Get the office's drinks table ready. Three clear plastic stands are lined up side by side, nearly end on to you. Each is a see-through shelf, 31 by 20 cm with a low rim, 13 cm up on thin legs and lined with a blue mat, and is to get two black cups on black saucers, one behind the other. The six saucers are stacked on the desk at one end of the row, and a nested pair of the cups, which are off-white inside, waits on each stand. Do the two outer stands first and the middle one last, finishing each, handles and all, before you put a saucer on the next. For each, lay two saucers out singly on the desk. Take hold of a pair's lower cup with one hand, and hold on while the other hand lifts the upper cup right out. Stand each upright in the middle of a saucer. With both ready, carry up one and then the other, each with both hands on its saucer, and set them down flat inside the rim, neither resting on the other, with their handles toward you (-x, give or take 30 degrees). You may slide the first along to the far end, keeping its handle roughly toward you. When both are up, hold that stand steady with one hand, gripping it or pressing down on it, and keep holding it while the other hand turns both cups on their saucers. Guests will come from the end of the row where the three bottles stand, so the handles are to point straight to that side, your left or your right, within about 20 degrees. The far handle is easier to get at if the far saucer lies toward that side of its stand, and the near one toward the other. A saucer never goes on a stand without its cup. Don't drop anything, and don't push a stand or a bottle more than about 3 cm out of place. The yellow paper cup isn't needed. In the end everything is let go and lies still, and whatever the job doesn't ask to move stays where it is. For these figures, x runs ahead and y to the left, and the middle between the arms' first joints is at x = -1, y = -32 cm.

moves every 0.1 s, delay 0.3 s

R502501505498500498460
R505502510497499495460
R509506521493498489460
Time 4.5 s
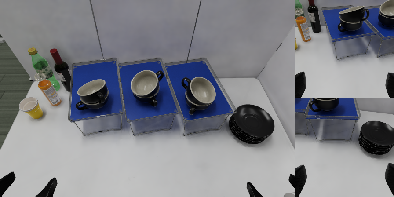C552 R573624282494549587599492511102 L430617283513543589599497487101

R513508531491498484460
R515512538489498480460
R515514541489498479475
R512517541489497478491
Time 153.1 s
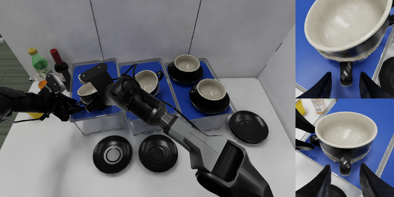C552 R458623349459575552576497565036 L435642353555571545563501422035

R499505503 L502505499
R501501502 L501504499
R501499501 L502504498500499500465
L501503499500499500465
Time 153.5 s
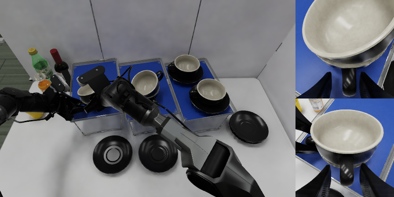C552 R456627350460576552577497564036 L436643354555571545563501422035

R501499501 L501502499500499500479
R502499501 L500500500500499500486
L500500500500499500486
L501500499499499500486
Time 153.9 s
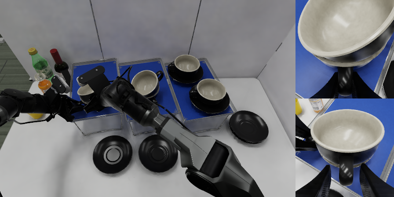C552 R456627351460575552577497564036 L436644353554571545563501422015

R500500500500500501464
R500500500500500501464
R500500500500500500478
R499499500500500501487
R499499500500500501486
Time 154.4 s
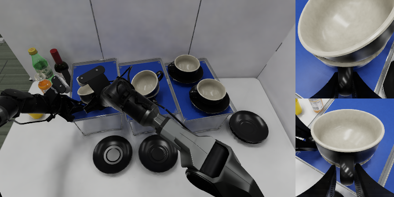C552 R456627350460576552577497564015 L436644353554571546564501423015

R499499500500500501486
hold
hold
R499492500
R499485500502499502490
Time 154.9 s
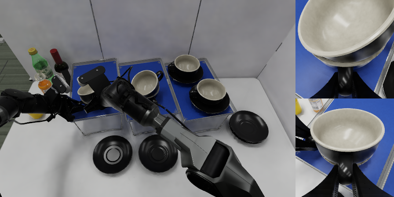C552 R456627350460576552577497564015 L436644353554571546564501423015

R499471501503499504490
R498458501505499506490
R501450501506499506490
R505448501507499506490
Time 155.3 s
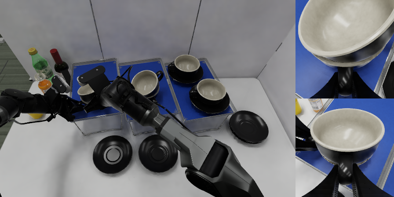C552 R456627350460576551577498564015 L436644353554571546564500423015

R505461500505499504490
R510471500503499502490
R514478500 L499499500
R517480500501500500490
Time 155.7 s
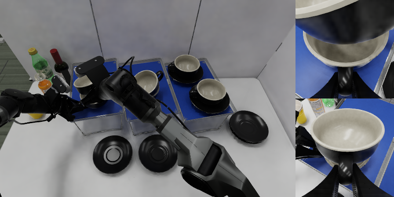C552 R456615350457572554577499564015 L436644353554571546564500424015

R513477501 L499495500
R507474502504499504490 L499492500
R505477501504499503490 L499489500
R503480502504499503490 L500487500
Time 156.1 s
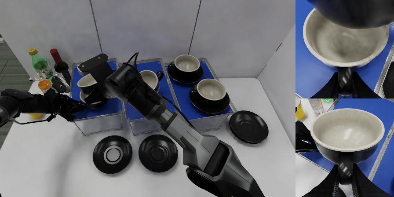C552 R460615349459575552577498564015 L436644353554571546564500423015

R503481502504499503490 L500486500
R503482502504499503490 L501484500
R502482502504499503490 L501481501
R501481503504499504490 L502482501503501498490
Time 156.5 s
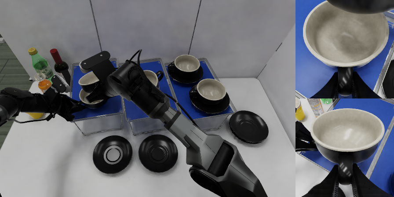C552 R461613349459575552577498564015 L436644353553572545564500423015

R500480503504499504490 L502483502503501498490
R500481503504500504490 L502483503504500498490
R500485502503500503490 L502483504504500498490
R500494501 L502483504504500498490
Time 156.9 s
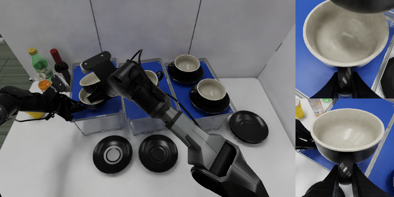C552 R462613349459576551577498564015 L436644352553573543564499423015

L502483504504500498490
L502486503503500498490
L502490503
L501494502
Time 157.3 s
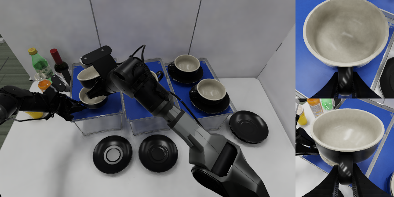C552 R462608350457572553577498564015 L436642352553573543563500422015

R500502500 L500497501
R500503500 L500499500
R500503500
R500503500
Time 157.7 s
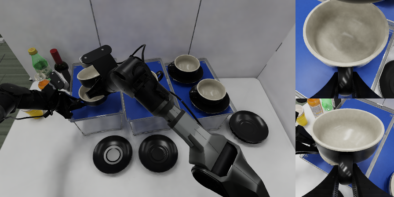C552 R462608350456572554577499564015 L437639353554571544563501422015

R500503500
R501502500
hold
hold
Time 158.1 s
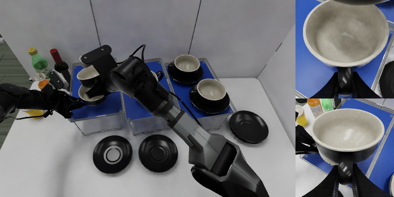C552 R462608350456572554577499564015 L436639353554571545563500422015

hold
hold
R505495500501499503490 L503499496501499500490
R511490501502499505490 L506497491501497500490
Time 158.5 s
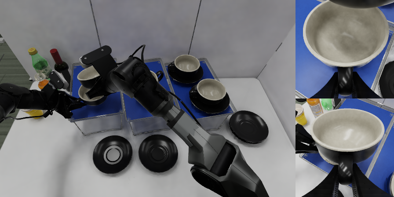C552 R462608350457573553577498564015 L436639353554571545563500422015

R521488500504498510490 L511494481502494500490
R517487499505498511490 L508497485501495500490
R524487496506497515490 L512497481501494499490
R522489494505497515490 L511497483501494499490
R526498489506498515490 L513498478502493499490
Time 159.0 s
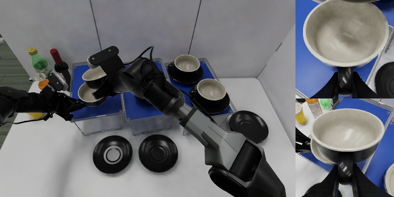C552 R467608350454571554576500565015 L438637349553570548566501425015

R528504485506499515490 L514498477502493499490
R530509482507499516490 L514499474502492499490
R521506487506500513490 L510500482501494500490
R518508485506502511490 L509503481501494500490
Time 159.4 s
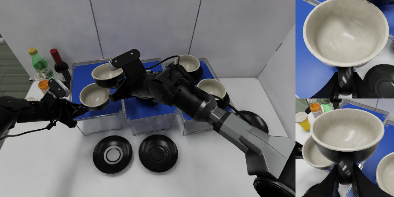C552 R478608346444561556574507567015 L443635341551568552571502429015

R517511481506504510490 L510505479502493500490
R520517476506505511490 L512507475502492499490
R514512482505504509490 L508506481501493499490
R511513479505504508490 L507509482501493499490
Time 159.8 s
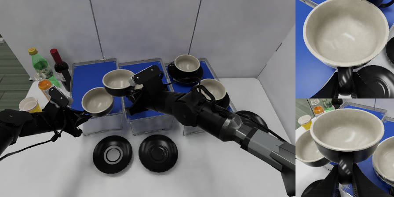C552 R486613341439553559573511567015 L447634335549567556574502433015

R508511477505504507490 L507511481502492500490
R507509480505505505490 L504510487501494500490
R510513479505507504490 L504511485501494500490
R510510485504507503490 L502508490501495501490
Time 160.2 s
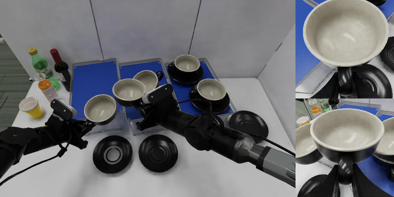C552 R492620333437545563575514565015 L451636326546564561579501439015

R512516481503508502490 L504514487501493501490
R513520476503509501490 L504519486501492501490
R515525471504511501490 L504524484501491501490
R513520478503509501490 L501519489501493502490
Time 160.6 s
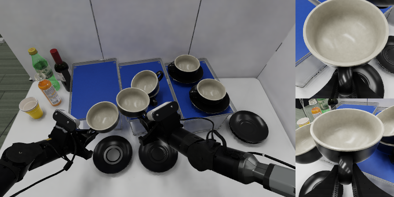C552 R494624328440541568578514561015 L454638321545563563582499442015

R514521480503510500490 L500520492501492502490
R514525479502511499490 L500522494501490502490
R516532476502513497490 L500527493500489503490
R514528481501511496490 L498522497500491503490
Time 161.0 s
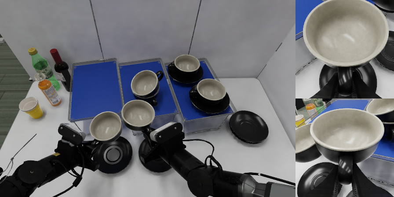C552 R497631319445539574583513554015 L457645315541564565586497448015

R515532485501511496490 L498523498499490504490
R515536487501513495490 L499524498499490505490
R517543487500515495490 L500527496499489506490
R515534489500511495490 L498521498500491505490
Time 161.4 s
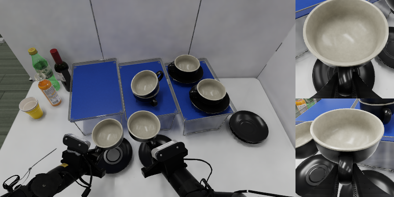C552 R500639312456539581589510544015 L459652312535565567590495458015

R516532493500511496490 L498518498500491505490
R515530496501510495490 L498516499501492505490
R514530497501510495490 L499515498501493506490
R512526497501509496490 L498513499502494506490
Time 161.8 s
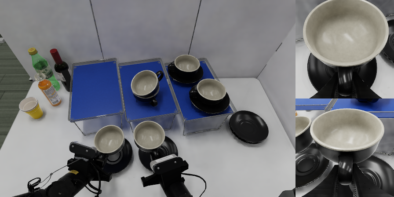C552 R503650309468542585594506533015 L460659309527569567594495468015

R509520498501507497490 L498510500502496506490
R508514499502506498490 L497507502503497505490
R507511499502505498490 L498504503504498505490
R507510499502504498490 L498503504504498504490
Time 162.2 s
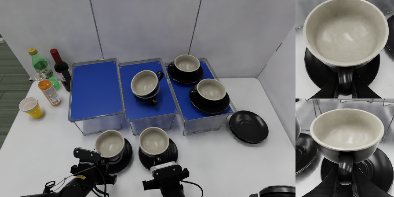C552 R506658308477544587597502525015 L461664307520572567597496475015

R507510499502504498490 L498503504504499504490
R508510499502504498490 L499502504504499504490
R508509500502504498490 L499502503504499505490
R508508500502504498490 L499502503505500505490
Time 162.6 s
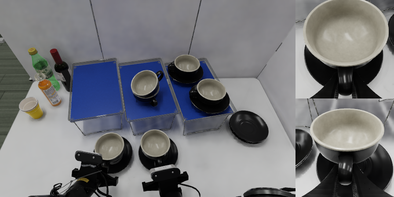C552 R506662307481544588598501521015 L461667306517573566598496479015

R508505500502503498490 L499500505505500504490
R507503500502502498490 L499498506505501504490
R506501500503501499490 L499497506505502504490
R506501500503501499490 L499497507505503505490
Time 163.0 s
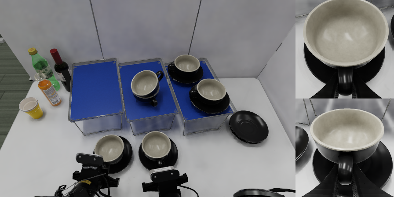C552 R507665307484545588598500518015 L461668305514574566598497482015

R506501500503501499490 L499497507505502505490
R506500500502501498490 L499497507505502504490
R505500499 L499497505504502504490
R505501499 L500497503503502502490
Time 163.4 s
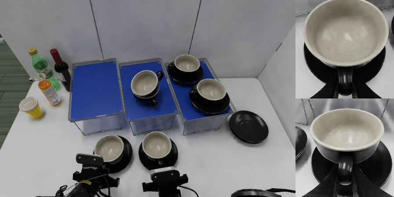C552 R507665307485544589599501516015 L460668305514573566598497483015

R505501500 L501498502502502502490
R504501500
R503501500
hold
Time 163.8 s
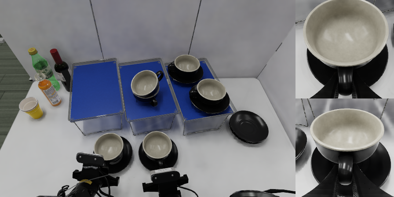C552 R507665307485543589599500516015 L460668306512572569598500482015

hold
hold
hold
R500504500 L500505500
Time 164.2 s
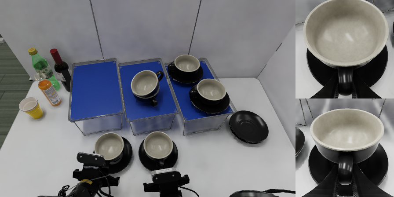C552 R508665307486543589599499516015 L460668306512571569598501481015

R501509499 L501509499
R501514499 L501515499500501499490
R501517499 L500519498
R498514499 L498517498
R497511499 L496514498
R497506499 L495508499
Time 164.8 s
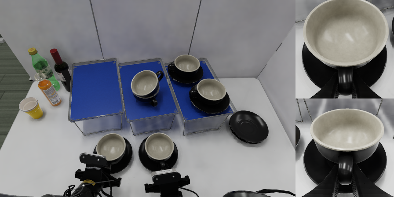C552 R509669307488544589599497515015 L462671307514571569598502479015

R497502499 L494504499
R497501499 L493502499
R497501499 L493502499
R497501499500499501523 L493502499500498501522
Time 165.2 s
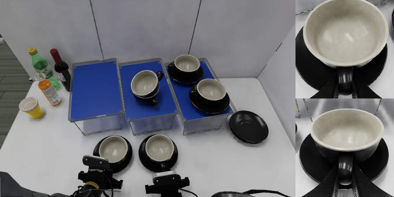C552 R510672307488543589599498515015 L463674306515571569598501478015

R497501498500499501523 L493502499500498501522
R497502498500499501517 L494502499500498501517
R498505497 L494505495
R500506498 L495506495497500501500
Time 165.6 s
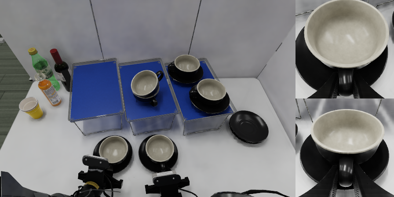C552 R509671307487541590599498515027 L463674307515570570598501479026

R500505498 L497505496
R500505498 L499504497
R500504499 L500503498
R500503499 L500502498
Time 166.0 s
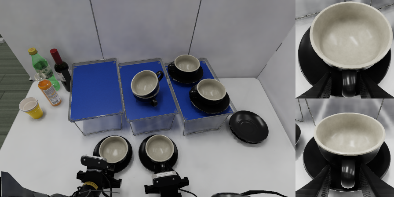C552 R509671307486540590599499516036 L461674307513569571598502480035

R501497495 L499496495
R502493490 L498490492
R504488484 L497482488
R508484481 L496478485
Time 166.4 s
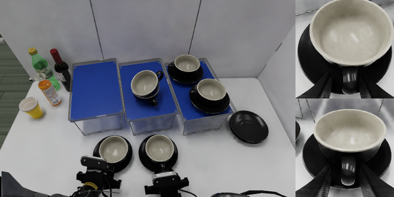C552 R509672307486542590599499516036 L461674306514571570598501480035

R508487486 L497483488
R507492493 L497491492
R505496499 L499496497
R505497501 L501497499
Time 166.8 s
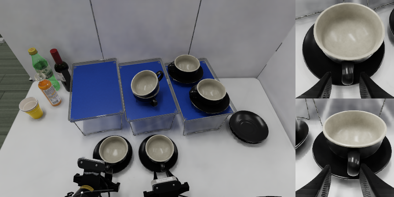C552 R508668301484542589598501517036 L461669303514570570598501479035

R505497501 L501497500
R504497501 L501497500
R503498501 L501497500
R501499501
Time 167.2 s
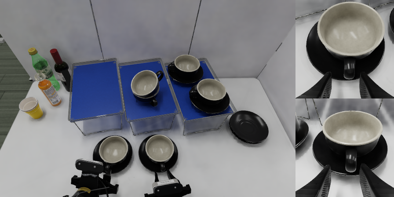C552 R509668300485542589599500517036 L460668302513571569598502479035

hold
hold
hold
R501496499500498498486 L502498499500499498487
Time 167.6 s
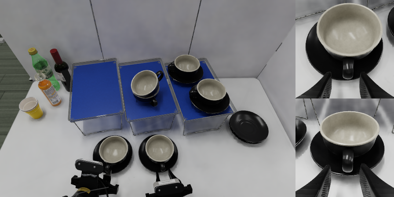C552 R510667300486542589599499516036 L460668301514571569598501479035

R503494498500496496486 L504497498500498497487
R506489497500490492493 L509494495500496493492
R509486496500485488500 L513491493499494489500
R507486496501481485500 L517489492499492485500
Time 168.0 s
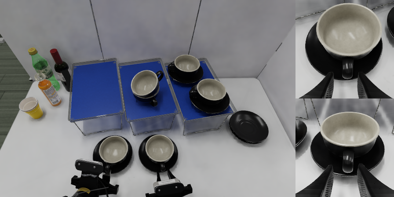C552 R510666300485542589599499517027 L461668301514571569598501479026

R505488498502479484500 L518489493498491484500
R502490501502479483500 L518491495498490484500
R501492503503479483500 L518493497498490484500
R500495504503479483500 L519495499497490484500
